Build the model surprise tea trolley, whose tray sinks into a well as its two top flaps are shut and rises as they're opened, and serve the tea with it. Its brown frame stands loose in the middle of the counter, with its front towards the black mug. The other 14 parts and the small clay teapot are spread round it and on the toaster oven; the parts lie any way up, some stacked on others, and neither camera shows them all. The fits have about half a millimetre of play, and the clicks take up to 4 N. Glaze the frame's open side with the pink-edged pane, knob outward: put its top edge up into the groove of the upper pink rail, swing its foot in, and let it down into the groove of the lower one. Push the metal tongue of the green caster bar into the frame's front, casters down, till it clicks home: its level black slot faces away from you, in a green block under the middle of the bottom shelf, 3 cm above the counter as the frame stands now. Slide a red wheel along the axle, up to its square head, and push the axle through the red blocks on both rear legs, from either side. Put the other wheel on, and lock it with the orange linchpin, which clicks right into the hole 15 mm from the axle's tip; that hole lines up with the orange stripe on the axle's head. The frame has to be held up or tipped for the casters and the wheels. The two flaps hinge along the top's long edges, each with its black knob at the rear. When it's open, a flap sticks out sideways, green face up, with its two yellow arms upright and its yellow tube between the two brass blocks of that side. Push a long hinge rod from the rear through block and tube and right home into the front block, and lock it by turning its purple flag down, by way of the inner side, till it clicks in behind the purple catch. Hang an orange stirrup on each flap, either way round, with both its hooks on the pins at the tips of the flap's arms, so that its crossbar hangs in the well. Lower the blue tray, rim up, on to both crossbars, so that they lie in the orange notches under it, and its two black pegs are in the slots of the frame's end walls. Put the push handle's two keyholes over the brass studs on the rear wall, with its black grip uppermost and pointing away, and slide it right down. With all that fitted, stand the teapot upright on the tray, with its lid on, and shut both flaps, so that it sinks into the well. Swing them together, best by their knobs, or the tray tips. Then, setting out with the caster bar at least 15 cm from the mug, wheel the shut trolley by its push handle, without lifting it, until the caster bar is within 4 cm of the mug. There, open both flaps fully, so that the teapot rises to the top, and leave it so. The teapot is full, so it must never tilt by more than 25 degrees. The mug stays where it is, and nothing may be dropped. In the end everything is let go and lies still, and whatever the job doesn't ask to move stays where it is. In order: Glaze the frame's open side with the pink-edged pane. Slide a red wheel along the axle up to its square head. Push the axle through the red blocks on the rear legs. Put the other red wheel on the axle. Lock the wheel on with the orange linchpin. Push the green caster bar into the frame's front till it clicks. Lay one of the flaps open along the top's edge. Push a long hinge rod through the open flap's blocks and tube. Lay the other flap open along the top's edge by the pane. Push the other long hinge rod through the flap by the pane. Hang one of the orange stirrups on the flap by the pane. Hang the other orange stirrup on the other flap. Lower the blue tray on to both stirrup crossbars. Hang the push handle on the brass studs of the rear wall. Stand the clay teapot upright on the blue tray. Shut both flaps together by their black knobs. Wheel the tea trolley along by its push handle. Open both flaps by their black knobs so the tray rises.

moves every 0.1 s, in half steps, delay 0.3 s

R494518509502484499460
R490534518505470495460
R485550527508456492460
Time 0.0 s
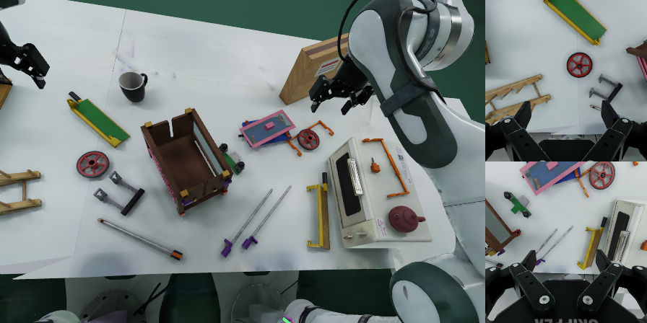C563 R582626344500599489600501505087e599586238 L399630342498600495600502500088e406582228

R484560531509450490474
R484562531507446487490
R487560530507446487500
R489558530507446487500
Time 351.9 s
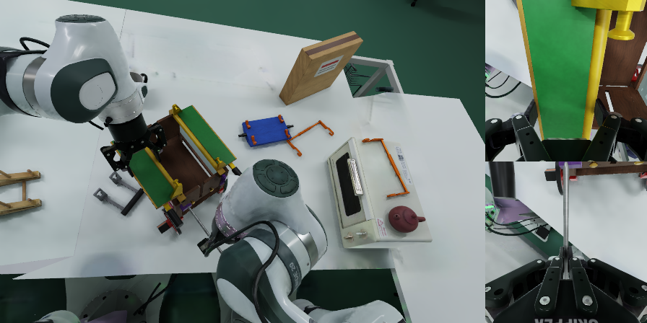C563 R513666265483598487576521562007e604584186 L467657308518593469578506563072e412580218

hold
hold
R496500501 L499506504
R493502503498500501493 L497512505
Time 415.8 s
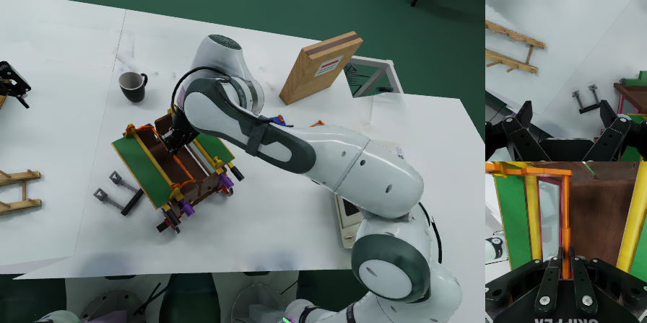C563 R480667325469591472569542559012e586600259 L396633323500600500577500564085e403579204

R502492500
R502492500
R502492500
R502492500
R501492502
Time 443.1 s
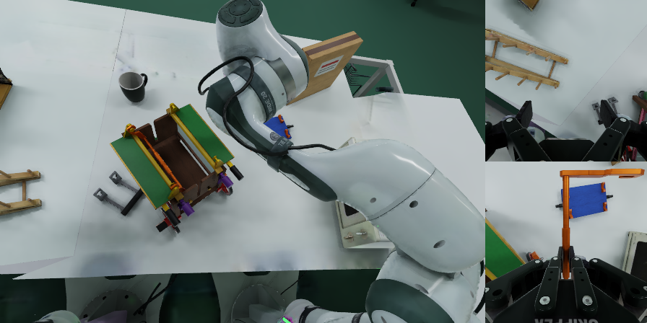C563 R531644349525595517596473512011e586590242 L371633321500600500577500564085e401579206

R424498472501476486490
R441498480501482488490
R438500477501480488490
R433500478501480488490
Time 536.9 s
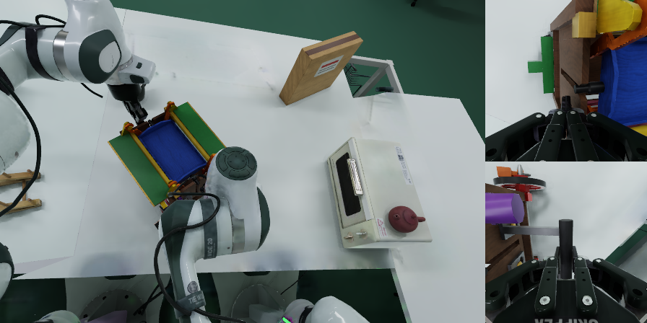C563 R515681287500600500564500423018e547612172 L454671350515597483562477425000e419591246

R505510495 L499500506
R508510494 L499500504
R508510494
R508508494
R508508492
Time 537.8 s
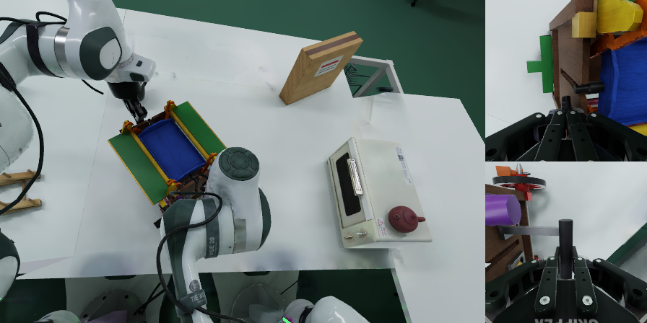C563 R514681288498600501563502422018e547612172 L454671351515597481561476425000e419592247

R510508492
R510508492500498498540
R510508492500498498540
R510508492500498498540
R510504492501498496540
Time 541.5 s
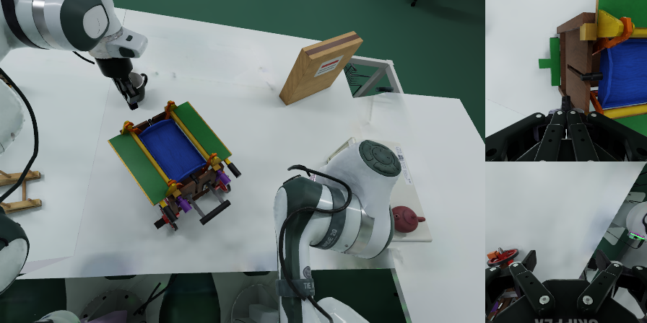C563 R570662285499600500540500408087e553609168 L451659357516597481561476424000e419595252

R601494506500514498500e497482530 L499500496
R603494508500514498500
R602496512502514500500
R603496516502516500500
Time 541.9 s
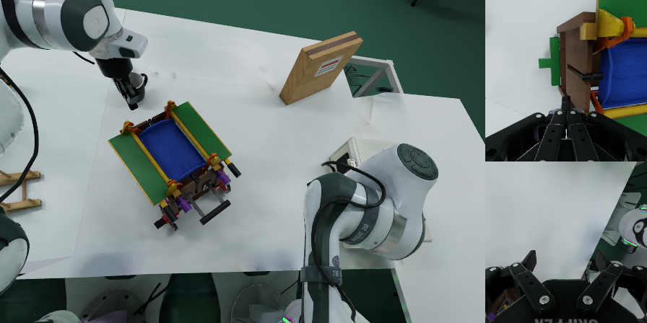C563 R583661284499600500533500406087e552609170 L450659356515597481561476425000e419595252

R605496517502516500500
R605496517500516500500
R607496517500514500500
R607496517500514500500
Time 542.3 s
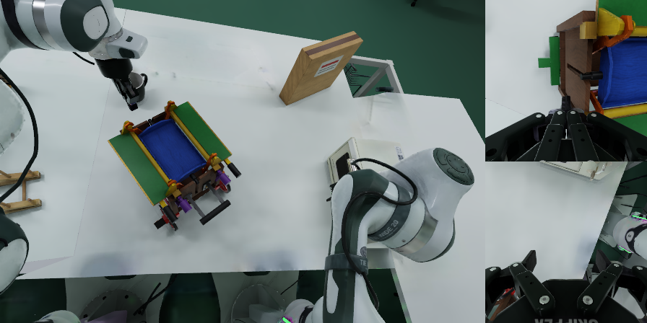C563 R597659283500600500526500403087e551607173 L450659356515597481561475425000e419595251

R607494517500514500500
R606492519500514500500 L501502504
R606490519500514500500 L501502504
R608488522500514500500 L501502504
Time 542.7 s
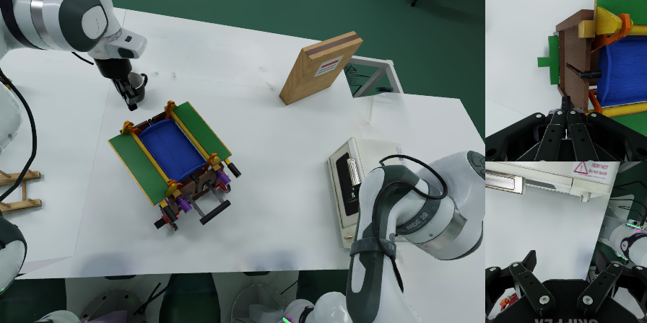C563 R614658282500600500517500402087e552603180 L450659356516597481561475425000e419594251

R610488522500514500500e552446560 L501502504
R610488522500514500500e558446559 L501502504
R610488522500514502500 L501502504
R604488523500514502500
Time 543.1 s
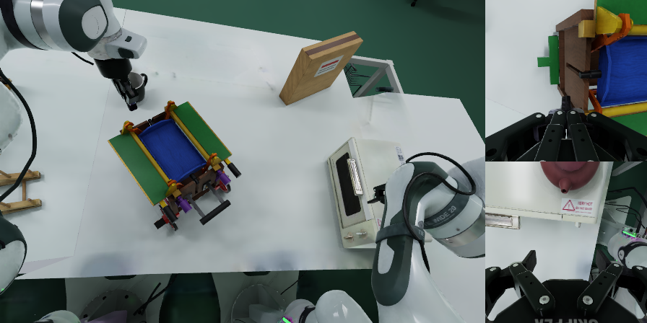C563 R628657281500600500510500400087e555598187 L450659356516597481561475425000e419594251

R583492522500510502500
R573492523500508500500
R565494522500508500500
R561492521502508499500
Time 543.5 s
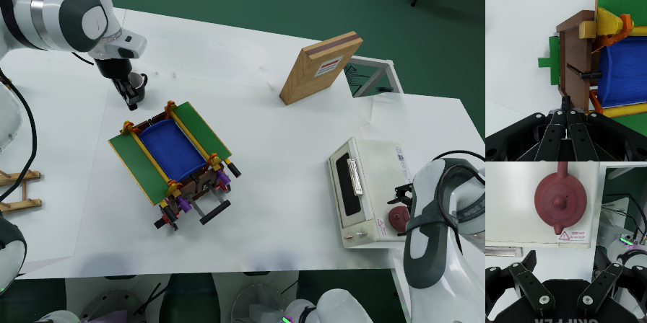C563 R640656281500600500503500400087e560593192 L450659356516597481561476425000e419594251

R555494519502506499500
R549494518502506499500
R543496518
R539496517
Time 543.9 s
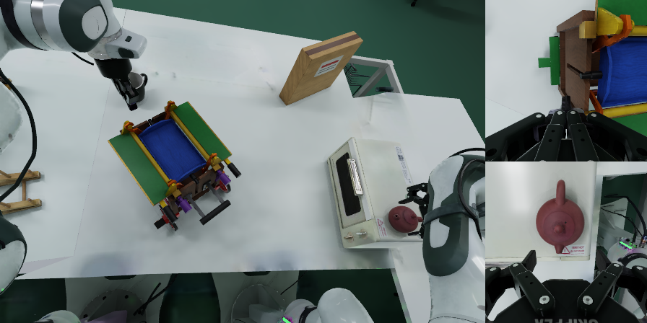C563 R648655282499600500500500400087e564590196 L450659356516597481561476425000e419594251

R539496517500504498500
R539498517
R539498517
R533498518
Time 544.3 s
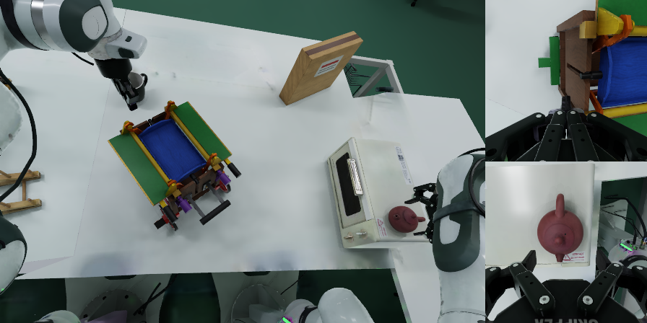C563 R652655282499600500498500400087e567589198 L450659356516597481561476425000e419594251

R526498519
R520500519
R519500517
R519500517
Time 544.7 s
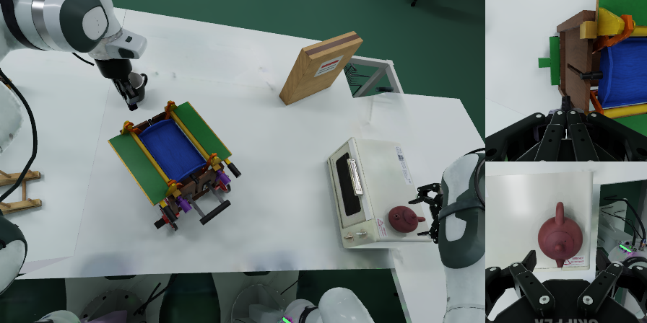C563 R655654282499600499497499400087e568588199 L450659356516597481561476425000e419595251

R515500514
R510500511
R504502507
R501500504
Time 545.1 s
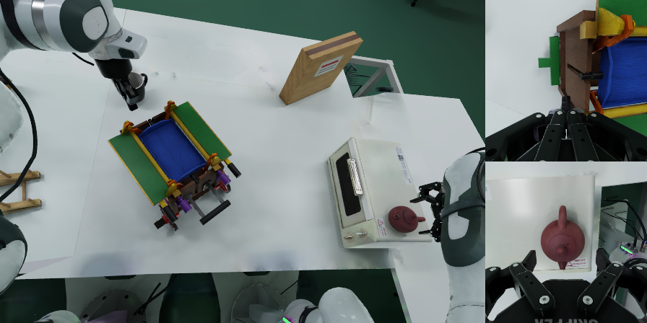C563 R656654283500600500497500400087e569587200 L450659356516597481561476425000e419595251

hold
hold
hold
hold
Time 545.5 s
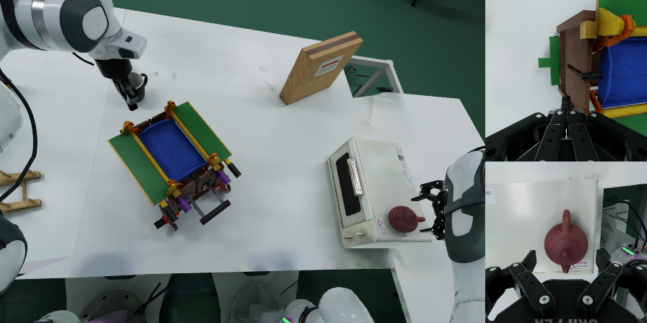C563 R657654284499600500497500400087e571587201 L450659356516597481561476425000e419595251

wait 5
R497524497
R497544497
R496550499
R496550499
R496546501
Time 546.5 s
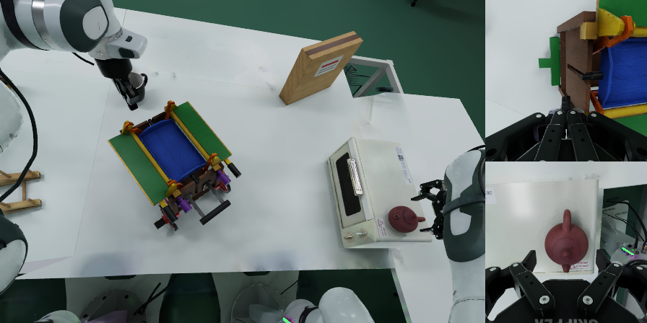C563 R657655284500600500497500400087e570587201 L450659356516597481561476425000e419595251

R496534501
R495532503
R495532505
R495532505
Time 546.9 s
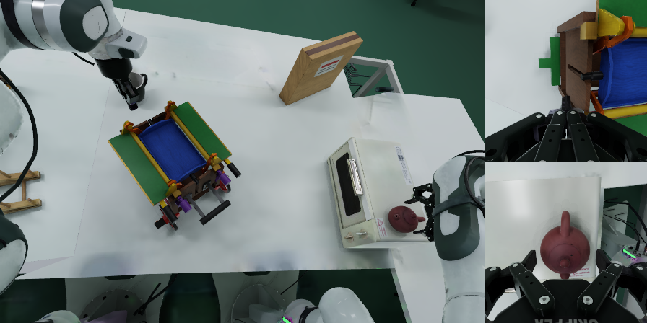C563 R657661283500600499497499400087e570587201 L450659356516597482561476425000e419595251

R495526505
R494524507
R494524507
R492526508
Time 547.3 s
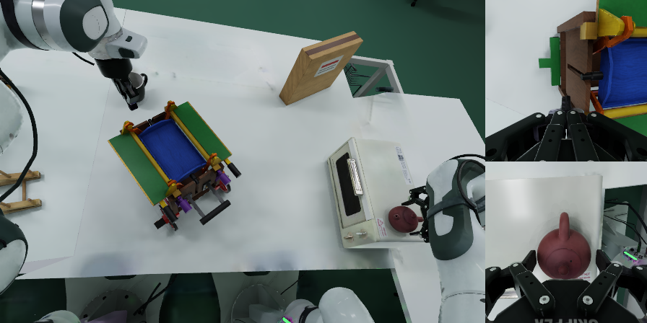C563 R658664283501600499497499400087e570587201 L450659356516597482561476425000e419595251

R492528508
R492524508
R492518508
R491514510
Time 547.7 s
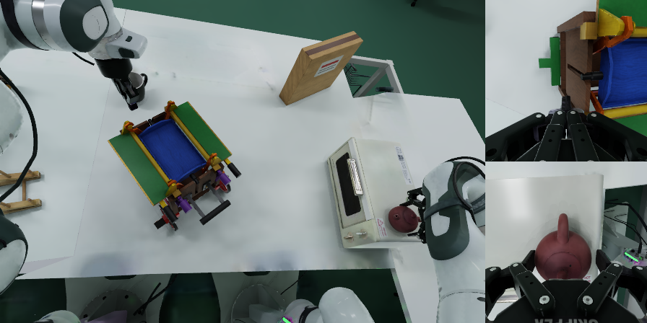C563 R658667283501600498497498400087e570587202 L450659356516597482561476425000e419595251

R491512510503502503500
R491512510503502503500
R492510508
R494506507
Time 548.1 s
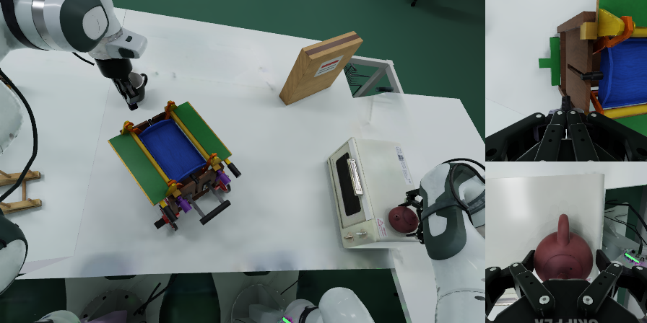C563 R658668283502600498496498400087e570587202 L450659356516597482561476425000e419595251

R497504505
R497500503
hold
hold
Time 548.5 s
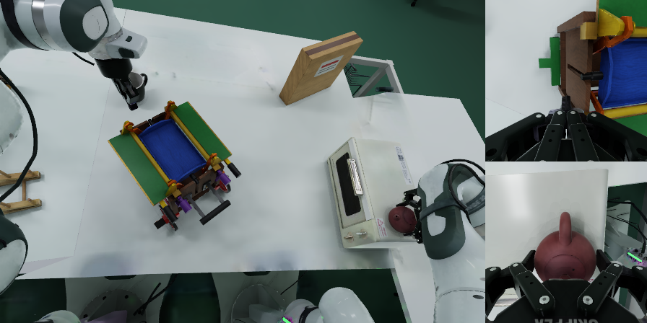C563 R657669283501600499496499400087e570587202 L450659356516597482561476425000e419595251

hold
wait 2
R500498500501500502460
R500498500501500502460
R500498500502500500460
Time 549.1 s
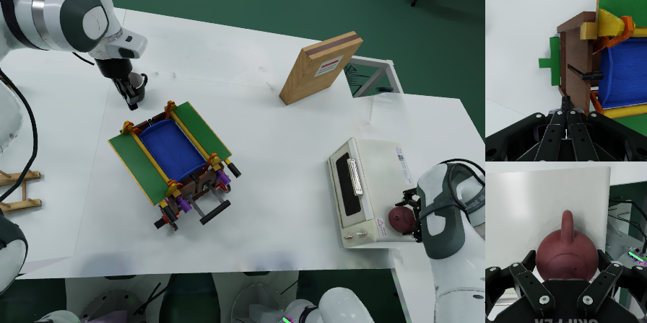C563 R657669284500600500496500400087e570587202 L450659356516597482561476425000e419595251

R500498498500500500460
R500498500500500500460
R500498500500500500460
hold
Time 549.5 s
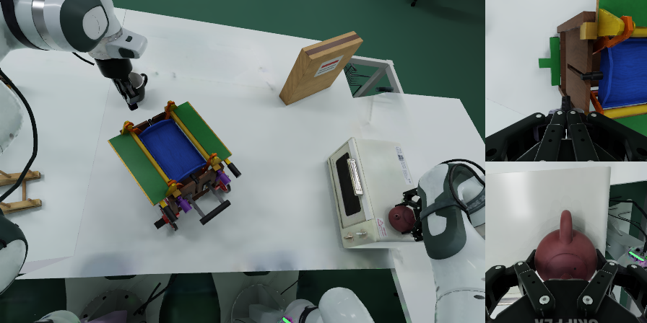C563 R657669284500600500495500400080e570587202 L450659356516597481561476425000e419595251

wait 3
R500460500
R500420500
R499382498
R499360496
R500394492
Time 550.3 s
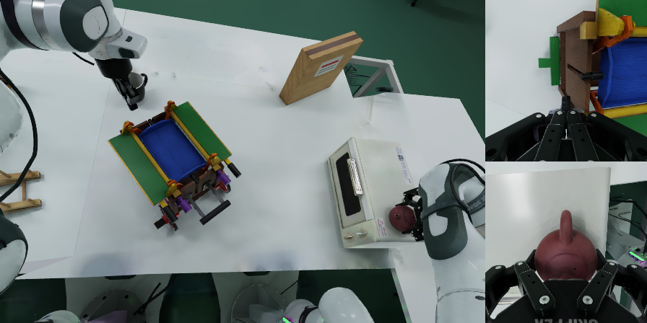C563 R657667284500600501495501400080e570587201 L450659356516597481561476425000e419595251

R503434488
R505472487494500499490
R505492487492500498490
R505496487492500498490
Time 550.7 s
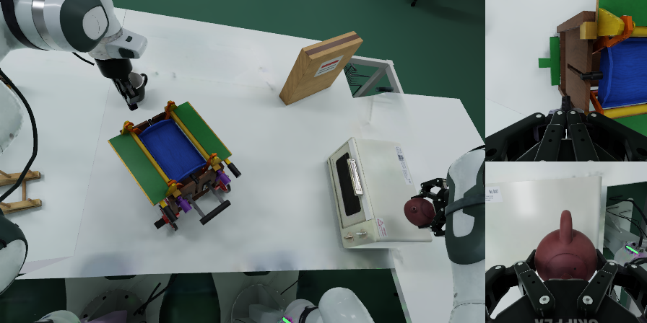C563 R656650286499600503496503400080e570587200 L450659356516597481561476425000e419595251

R505496487492500498490
R504494491
R505494495
R504496499
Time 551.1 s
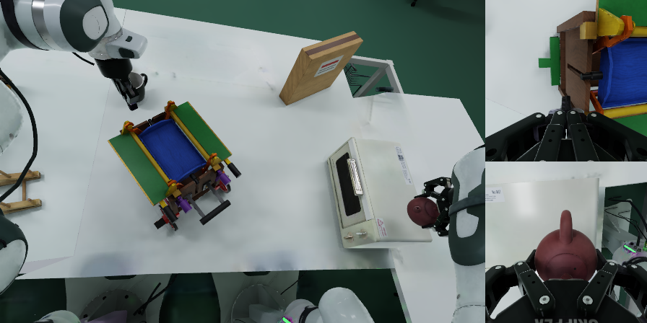C563 R656650284500600502496502400080e570587200 L450659356516597481561476425000e419595251

hold
hold
hold
hold
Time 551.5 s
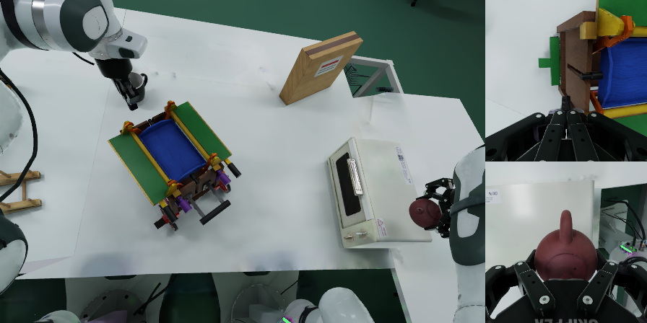C563 R657649284500600500496500400080e570587201 L450659356516597481561476425000e419595251

hold
hold
hold
hold
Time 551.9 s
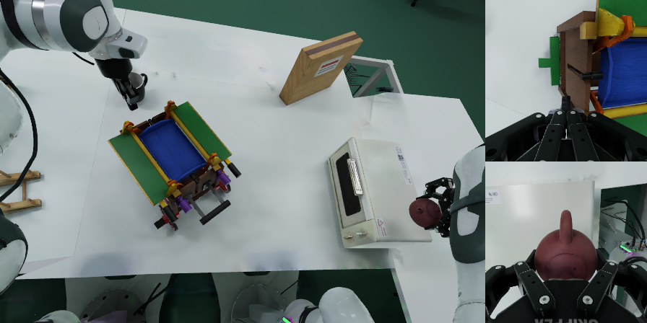C563 R657649284500600500496500400080e570587201 L450659356516597481561476425000e419595251

R474486506500490500490 L498476491502510499500
R448470512500478500490 L497454485505522495500
R439464516500474500490 L496444483505528495500
R422466518502466500490 L491440467506534493500
R413472520504462501490 L486442454508538494500
R418480517504464501490 L485452451508538494500
